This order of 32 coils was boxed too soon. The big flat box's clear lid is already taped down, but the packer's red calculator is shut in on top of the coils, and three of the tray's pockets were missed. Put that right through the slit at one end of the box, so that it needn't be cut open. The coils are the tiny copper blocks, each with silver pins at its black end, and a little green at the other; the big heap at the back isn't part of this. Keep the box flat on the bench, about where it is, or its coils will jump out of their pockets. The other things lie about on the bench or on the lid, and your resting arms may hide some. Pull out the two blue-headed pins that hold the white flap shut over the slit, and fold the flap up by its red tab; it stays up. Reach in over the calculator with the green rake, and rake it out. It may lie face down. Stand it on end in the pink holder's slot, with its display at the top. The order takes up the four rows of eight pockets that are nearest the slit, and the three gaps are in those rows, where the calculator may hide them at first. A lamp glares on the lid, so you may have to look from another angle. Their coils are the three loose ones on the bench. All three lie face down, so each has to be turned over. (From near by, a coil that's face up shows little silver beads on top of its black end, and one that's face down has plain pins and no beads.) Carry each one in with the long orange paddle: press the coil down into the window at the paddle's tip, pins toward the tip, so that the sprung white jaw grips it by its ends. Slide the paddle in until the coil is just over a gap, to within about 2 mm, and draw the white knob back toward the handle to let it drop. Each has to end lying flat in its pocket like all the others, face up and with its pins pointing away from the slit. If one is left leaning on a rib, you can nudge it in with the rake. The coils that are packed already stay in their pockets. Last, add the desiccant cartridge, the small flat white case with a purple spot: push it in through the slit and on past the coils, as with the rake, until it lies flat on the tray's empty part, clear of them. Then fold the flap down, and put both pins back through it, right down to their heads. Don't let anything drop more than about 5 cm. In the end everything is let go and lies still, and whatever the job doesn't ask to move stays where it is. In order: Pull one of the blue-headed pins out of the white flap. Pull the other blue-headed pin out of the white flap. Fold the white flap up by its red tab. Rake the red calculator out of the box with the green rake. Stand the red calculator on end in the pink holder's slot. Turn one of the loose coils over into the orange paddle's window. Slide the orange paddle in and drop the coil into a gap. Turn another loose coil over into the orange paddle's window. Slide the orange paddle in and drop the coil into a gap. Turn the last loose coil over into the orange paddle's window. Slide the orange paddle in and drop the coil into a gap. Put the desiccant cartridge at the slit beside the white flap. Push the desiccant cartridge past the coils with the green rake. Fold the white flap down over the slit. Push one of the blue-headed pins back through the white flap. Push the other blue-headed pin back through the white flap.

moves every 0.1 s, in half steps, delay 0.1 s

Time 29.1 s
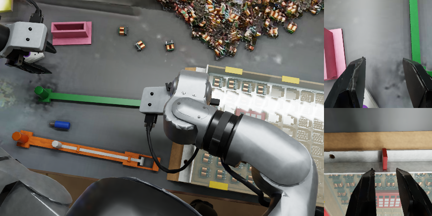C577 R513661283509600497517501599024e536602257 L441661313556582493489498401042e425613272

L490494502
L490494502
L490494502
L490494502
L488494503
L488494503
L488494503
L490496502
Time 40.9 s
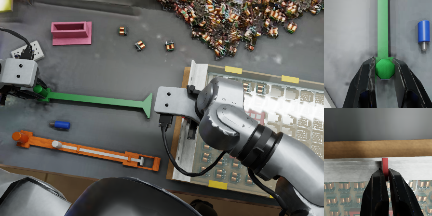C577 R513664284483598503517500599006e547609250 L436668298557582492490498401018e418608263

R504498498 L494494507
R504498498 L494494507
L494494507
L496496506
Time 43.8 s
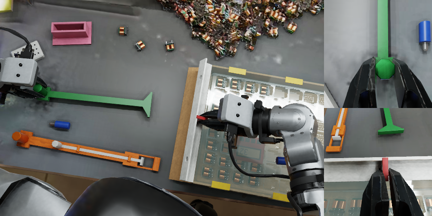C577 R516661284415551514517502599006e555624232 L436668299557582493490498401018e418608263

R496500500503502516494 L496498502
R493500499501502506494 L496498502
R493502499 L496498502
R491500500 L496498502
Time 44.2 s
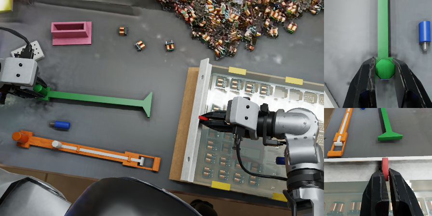C577 R517661284411542515517502598006e553626233 L436668299557582493490498401018e418608263

R493500499 L497498503
R493500499 L497498503
R493500499 L497498503
R491500500 L496498502
R493500499
R493500499
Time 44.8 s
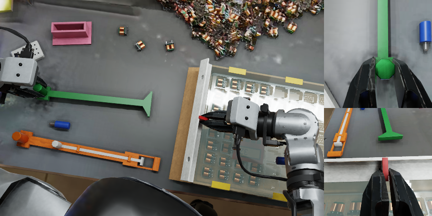C577 R517661284411542515518502598006e553626233 L436668299557582493490498401018e418608263

R492502497
R493500499
R493500499 L498486501
R495500498 L500474500
R496500500 L504468500
R497500499 L511466504
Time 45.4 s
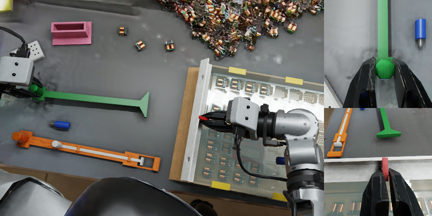C577 R517661284411542516518502598006e553626233 L435665298555583492490497401018e417605263

L511476504
R496500500501500502516 L518486501503502497490
R496500500501500502516 L529494496503506497490
R496500500501500502512 L533498491501510497490
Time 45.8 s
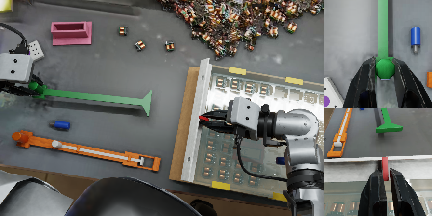C577 R517661284411542516518502598014e553626233 L437661298556583492489498401018e418599263

R494500501 L535498491501510497490
R494500501 L533500490502508499490
R494498501e504492505 L531502486500508500490
R492498501e505490506 L525500493501506497490
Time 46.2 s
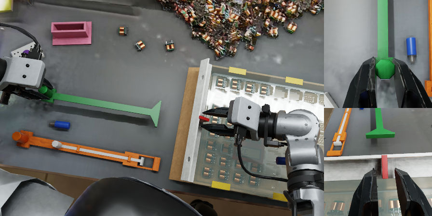C577 R517662283411542516519503598021e553626233 L442661296555583488483498402018e419596265

R497490499 L525500497
R505482498 L524504496
R510476498 L532508492
R508472499 L534508493
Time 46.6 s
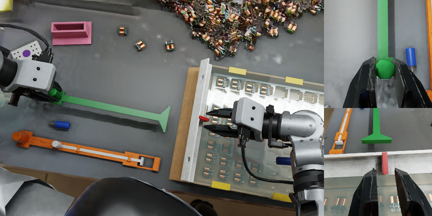C577 R519661283411542516519503598021e555624232 L447661295555583487480498402018e420593266

R508472499503496503500 L534508493
R504476500503498503500 L522506495
R502480504504498498540 L521506493
R502480505502500495540 L524506494
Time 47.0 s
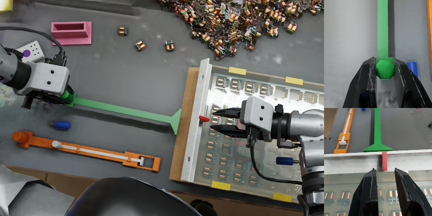C577 R522657282411543515518503598028e557622231 L452662294555582488480499402018e422591268

R505478506500500491540 L530506493
R503480507499500489525 L530506493
R501484506499500489513 L528504494
R502486505499500487500 L528504494e509492509
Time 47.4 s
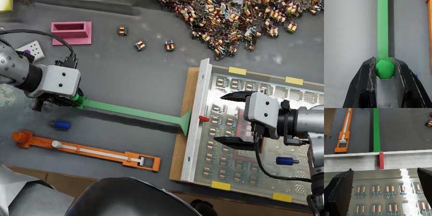C577 R524654283414548515519503598077e560619231 L457663293556582488481498402018e422591268

R502486505499500483500 L528502494
R502486505498502481500e514466502 L524510485e518486516
R502488505498502481500 L517518470491498504490e522484519
R500490504497500488500 L515514480495498502490e522484519
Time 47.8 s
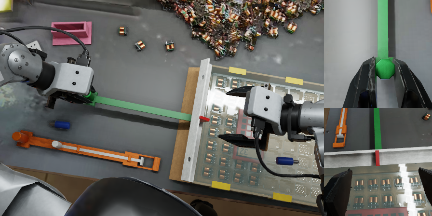C577 R527652284420558516521502598079e562614231 L464661295557582492481503402018e422591268

R498490505498500490500 L512522464488498503490e525482522
R503488507499502487500 L514522467489500505490e530480523
R505486506499502483500 L517522470489500505490e534478526
R505488506499502483500 L516524467489500505490e537476529
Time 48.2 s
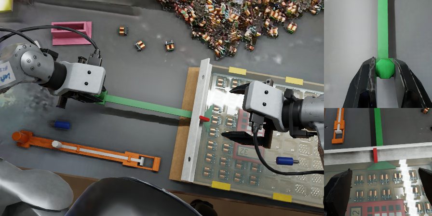C577 R528650285425565515522503597079e563610231 L469660295557582493481505402018e423591269

R504490505498502486500 L508528459487500506490e537476527
R502492505499500487500 L497536451483500510490e535478524
R503492507499500487500 L490540450479498512490e533482520
R505492506500500487500 L494532463484498509490e529488515
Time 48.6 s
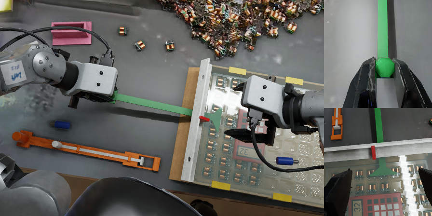C577 R529648285431571514524504597079e564607232 L474660294558581493481505402018e425589272

R505492506501500488500 L508514483494504507490e529488515
R504494505499500489500 L510510489498504505490e527488512
R503494507500500491500 L513506490498504505490e526490510
R502494505500500491500 L511504491500504504490e525492506
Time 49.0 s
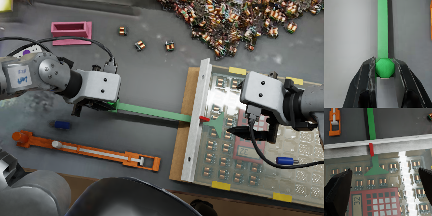C577 R530647286436576513525504597079e564604233 L475662291557581491483501401018e426589274

R502494505503500492500 L509504491498506505490e522492505
R502494505503500492500 L513502494e521494503
R502496505501500493500 L511502495e521494502
R503494507500500491500 L507502497e514498498
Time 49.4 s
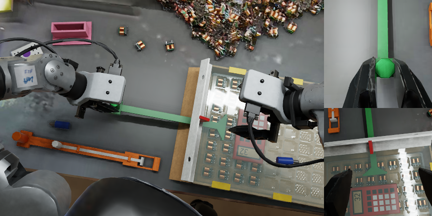C577 R531646286439578513525504597079e564603234 L477663290556582490483499402018e427589275

R504492509501500488500 L505502496e513498494
R504492509501500488500 L503500497e510500493
R505492506501500488500 L503500497e510500493
R505492506499500489500 Le510500493
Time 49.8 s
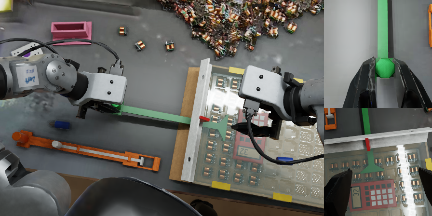C577 R532645287444582513527503596079e564601235 L477663290556582489483499402018e427589275

R505492506500500487500 Le510500493
R506492508500500487500 Le510500493
R502494505499500489500 Le510502493
R501496506501500493500 Le510500493
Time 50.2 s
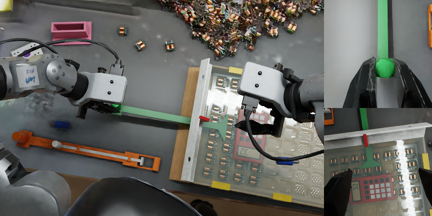C577 R534643287450586513528502596079e563599236 L477663290556582489483499401018e427589275

R497500503 Le510500493
R495500504 Le511500495
R496498506 Le511500495
R498498505 Le511498495
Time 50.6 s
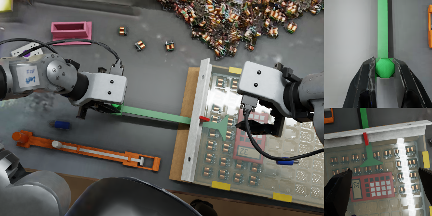C577 R534643287452587512528503596079e563598236 L477663290556582489483498401018e427589275

R499498507 Le511498495
R499498507 Le511498495
R499498507 Le510500493
R497498508 Le510500493
R499498507 L504500498503506501490e511498495
R497498508 L504500498503506501490e511498495
R497498508 L504502498503506501490e511498495
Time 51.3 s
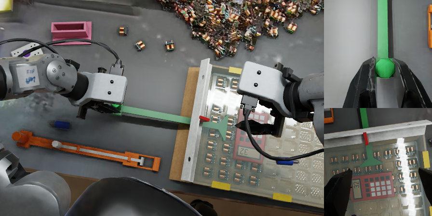C577 R534643287452587512529503596079e563598236 L477663290556582489483498401018e427589275

R499498507 L504500498503506501490e511498495
R496498506 L502500499503506501490e511498495
R496498506 L502500499503506501490e511498495
R497498508 L504500498503506501490e511500495
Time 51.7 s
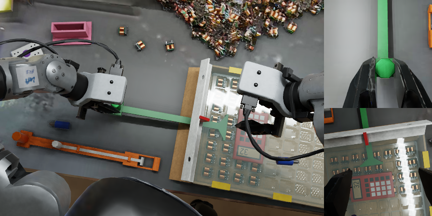C577 R534643287452587512529503596079e563598236 L477663290556582489483498401018e427589275

R497498508 L504500500503506501490e511500495
R497498508 L504500500503506503490e511500495
R497498508 L503500501503506503490e511498495
R497498508 L502500499503506501490e511498495
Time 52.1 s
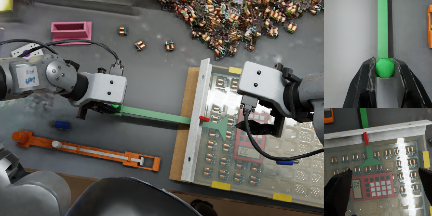C577 R534643287452587512528503596079e563598236 L477663290556582489483498401018e427589275

R498500505 L502500499503506501490e511498495
Le511500495
L504500498503506501490e511500495
L504500500503506501490e511500495
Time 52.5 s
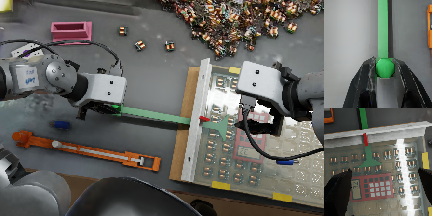C577 R533643287452587512528502596079e563598236 L477663290556582489483498401018e427589275

L509496496503506501490
L515490493503506501490
L525490488503506501490
L533492490503506501490
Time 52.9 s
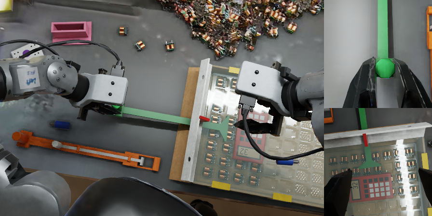C577 R533643287452587512527502596079e563598236 L478662289556582489483499401018e427589275

L531494490
L532494494
L537496494e511508515
L541496493e514512516
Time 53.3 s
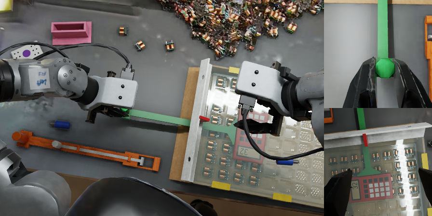C577 R533643287452587512527502596079e563598236 L482662288555583489483499401018e429589277

L530494498503506501490
L533490500506506499490
L533494496504506498490
L537494494
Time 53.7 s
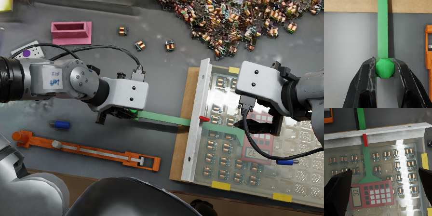C577 R533643287452587512527502596079e563598236 L487662287555583489483499402018e431590279

L532494494
L528496494
L528494494
L526494495
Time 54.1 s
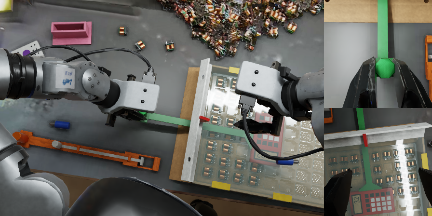C577 R533643287452587512527502596079e563598236 L491662286555583489482499402018e434590281

L524494496
L524494496
L523494496
L521494497
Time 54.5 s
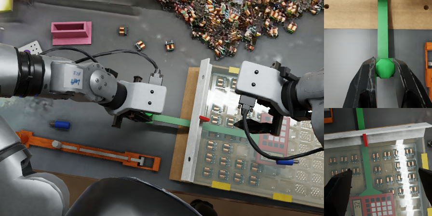C577 R533643287452587512527502596079e563598236 L494662286555583489482498402018e436590283

L519494498
L519494498
L521494497
L521494497
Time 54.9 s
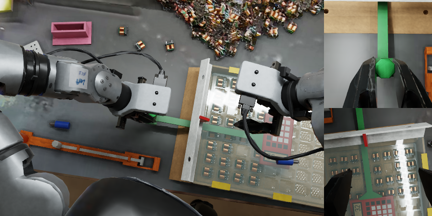C577 R533643287452587512527502596079e563598236 L496662285555583489482498402018e437590284

L519494498
L519494498
L520494500
L520494500
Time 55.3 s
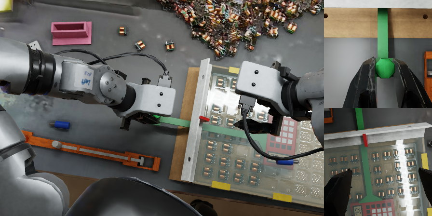C577 R533643287452587512527502596079e563598236 L498662284555583488482498402018e439591285

L520494500
L518494501
L513494500
L511496499
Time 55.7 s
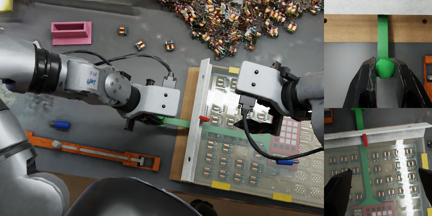C577 R533643287452587512527502596079e563598236 L499662284555583488482498402018e441591286

L509496500
L509494500
L509494500
L509494500
L510494502
L509496500
L509494500
L509494500
L509494500
L509496500
L509494500
R512498497 L505496502
R524498494 L503498503
